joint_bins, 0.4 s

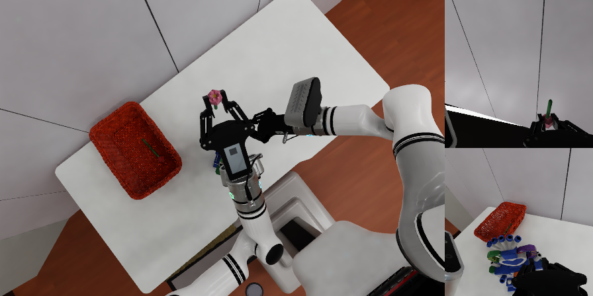R joints 135 105 -86 111 -50 -74 -289, 428 -45 244, 51 51 -70, 54 -82 -20, 18. L joints -57 -92 -20 -105 63 90 -111, 467 26 503, 82 -26 51, 29 96 2, 18. Camera 381 80 825, 8 -6 -100, -61 -79 0

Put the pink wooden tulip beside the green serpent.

128 128 128 128 128 128 128 72 145 109 150 150 152 139 114 24
